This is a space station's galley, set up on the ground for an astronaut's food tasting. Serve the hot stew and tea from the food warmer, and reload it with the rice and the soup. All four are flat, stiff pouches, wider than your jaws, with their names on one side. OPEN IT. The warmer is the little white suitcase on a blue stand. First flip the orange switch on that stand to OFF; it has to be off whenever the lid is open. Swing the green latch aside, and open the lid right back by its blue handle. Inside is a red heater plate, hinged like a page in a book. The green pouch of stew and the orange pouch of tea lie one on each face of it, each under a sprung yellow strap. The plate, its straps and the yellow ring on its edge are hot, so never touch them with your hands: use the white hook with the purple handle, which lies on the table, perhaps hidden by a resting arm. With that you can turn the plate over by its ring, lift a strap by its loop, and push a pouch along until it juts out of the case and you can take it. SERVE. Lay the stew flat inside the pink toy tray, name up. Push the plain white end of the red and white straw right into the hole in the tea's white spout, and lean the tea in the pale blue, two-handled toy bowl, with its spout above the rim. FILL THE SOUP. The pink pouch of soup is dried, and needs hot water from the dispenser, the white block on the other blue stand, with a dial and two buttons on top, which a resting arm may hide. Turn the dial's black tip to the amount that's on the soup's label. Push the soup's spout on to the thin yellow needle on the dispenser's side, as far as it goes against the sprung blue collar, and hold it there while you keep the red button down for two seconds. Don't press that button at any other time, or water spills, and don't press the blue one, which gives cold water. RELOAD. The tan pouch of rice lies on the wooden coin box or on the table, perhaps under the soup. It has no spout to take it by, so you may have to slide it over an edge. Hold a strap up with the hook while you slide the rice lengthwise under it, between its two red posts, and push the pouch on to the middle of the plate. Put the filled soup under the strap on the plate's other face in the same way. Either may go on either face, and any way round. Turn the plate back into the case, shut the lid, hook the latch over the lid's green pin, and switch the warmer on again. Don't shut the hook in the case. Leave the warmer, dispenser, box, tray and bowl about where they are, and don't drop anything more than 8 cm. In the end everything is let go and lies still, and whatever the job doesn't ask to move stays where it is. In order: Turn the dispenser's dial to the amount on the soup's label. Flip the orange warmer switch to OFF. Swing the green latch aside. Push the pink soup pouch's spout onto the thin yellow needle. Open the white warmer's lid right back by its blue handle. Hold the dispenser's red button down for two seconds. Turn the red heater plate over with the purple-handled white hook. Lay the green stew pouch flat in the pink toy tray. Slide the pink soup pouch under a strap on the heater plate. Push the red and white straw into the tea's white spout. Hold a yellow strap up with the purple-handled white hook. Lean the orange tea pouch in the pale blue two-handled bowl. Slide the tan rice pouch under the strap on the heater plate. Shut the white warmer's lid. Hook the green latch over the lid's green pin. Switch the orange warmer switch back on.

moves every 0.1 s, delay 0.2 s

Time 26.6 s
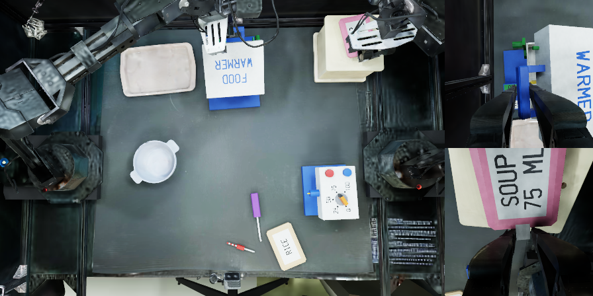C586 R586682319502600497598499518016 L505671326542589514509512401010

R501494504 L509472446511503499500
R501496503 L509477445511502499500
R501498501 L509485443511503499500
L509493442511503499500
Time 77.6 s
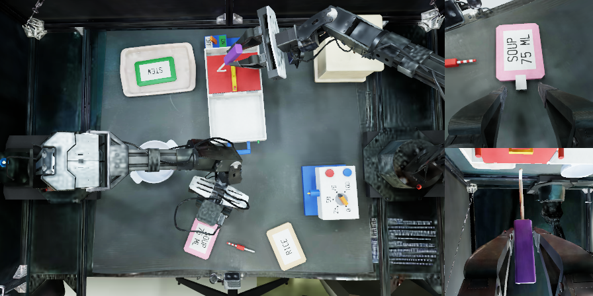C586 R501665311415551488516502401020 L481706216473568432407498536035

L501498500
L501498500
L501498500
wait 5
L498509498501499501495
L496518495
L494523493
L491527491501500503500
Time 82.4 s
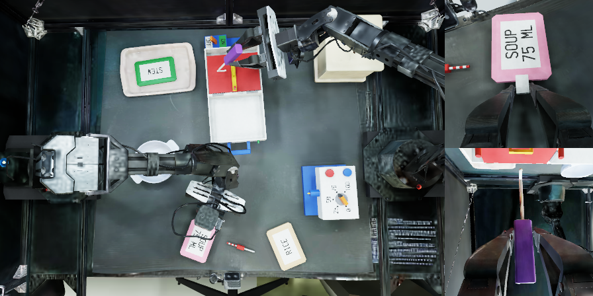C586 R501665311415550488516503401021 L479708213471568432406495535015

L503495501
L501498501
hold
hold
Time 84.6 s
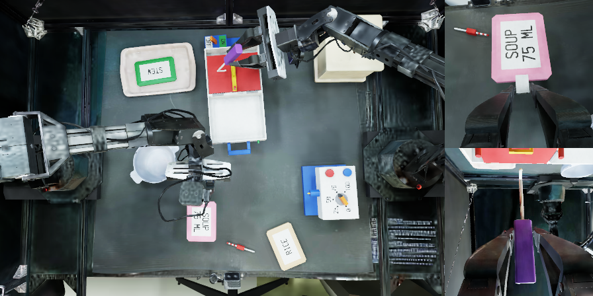C586 R501665311415550488516503401021 L477691231503573432400500495015

L483482569502460498490
L481486570501459498490
L479489570500458498490
L476493570499457499490
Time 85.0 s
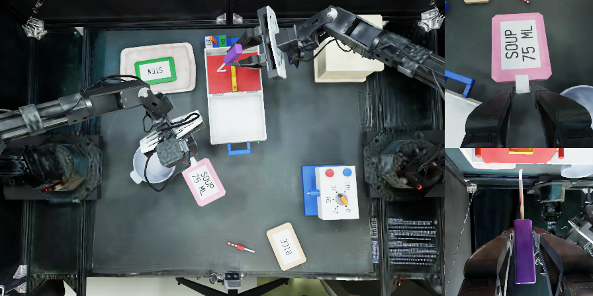C586 R501665311415550488516503401021 L473681254538574445414506449015

L474497570498457500490
L472503569497457500490
L470508569496457500490
L471514563494461502490
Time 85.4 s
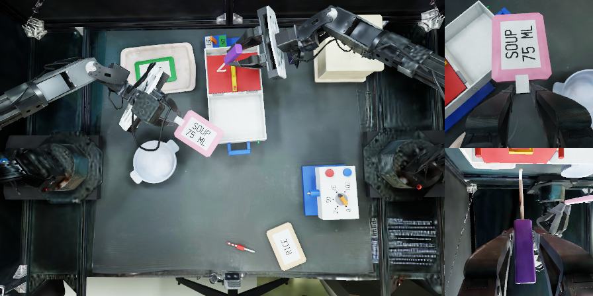C586 R501665311415550488516503401021 L467676277563573472451508413015

L474517557493465502490
L481518541494474502490
L486519529494481502490
L492517515495490502490
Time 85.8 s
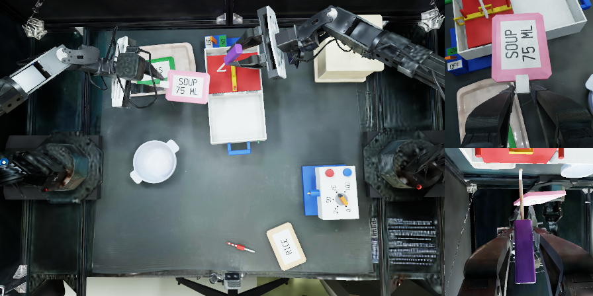C586 R501665311415550488516503401021 L460677299570571499495504400015

L495515507496495503490
L496514502496498503490
L497513502497499502490
L497513501497499502490
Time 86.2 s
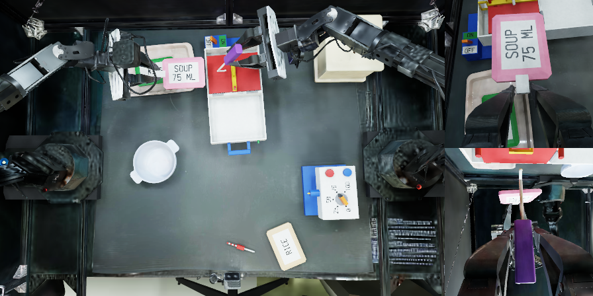C586 R501665311415550488516503401021 L459678304570571506506502400015

L497512501497499502490
L498509501498499502490
L498506501
L499503500
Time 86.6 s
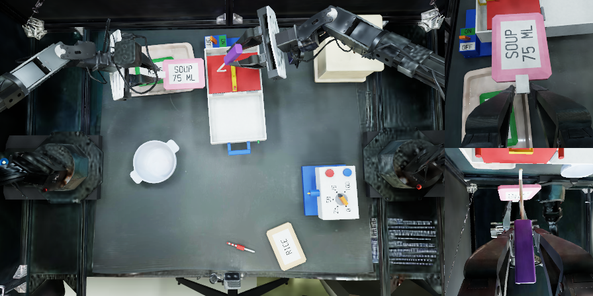C586 R501665311415550488516503401021 L459680304569572505507500400015

L499502500
hold
hold
hold
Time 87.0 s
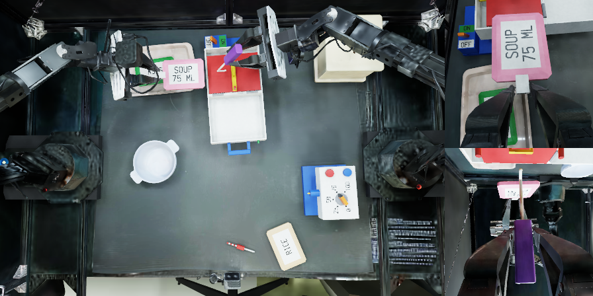C586 R501665311415550488516503401021 L458681305568573504507499400015

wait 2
R504506501
R508511503499501501490
R510514503
R509515503
R505511501
R503507499
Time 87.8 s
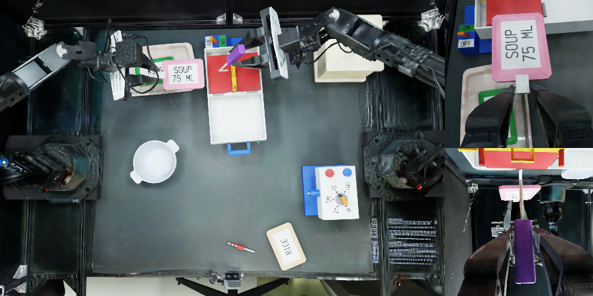C586 R503667312414549488515503401021 L458681305568573504507499400015

R502505500
R502504500
R502504500
R502504500
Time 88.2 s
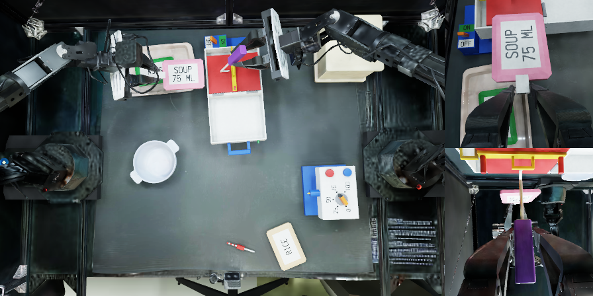C586 R503669312414549488515502401021 L458681305568573504507499400015

R502504500
R501502500
hold
hold
hold
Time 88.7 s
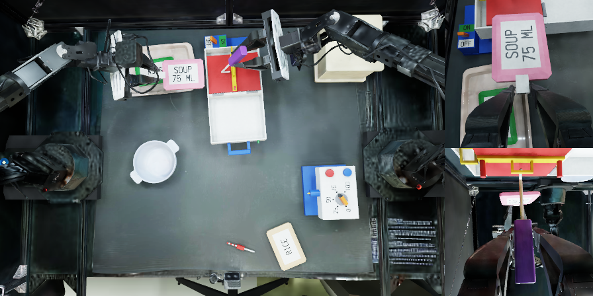C586 R503670312414550488515502401021 L458681305568573504507499400015

hold
R501501500
R501502500
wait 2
R503500500
R506501500
R508499501
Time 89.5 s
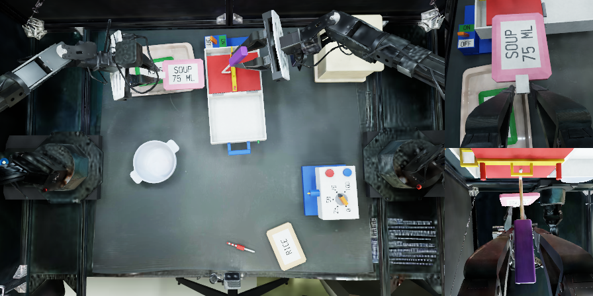C586 R504670312414550488515502401021 L458681305568573504507499400015

R509497501
R511498501 L506503501
R511498501 L511506502499500500490
R508498500 L518507503498500500490
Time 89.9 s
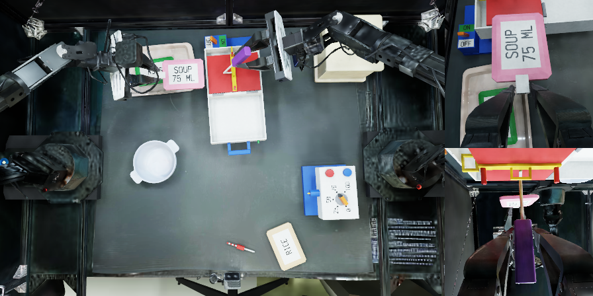C586 R506671312414549488515501401021 L458682305568573504507499400015

R505498501 L523506503
R503495500 L524504503
R503492500 L523503502
R503486501 L520501502
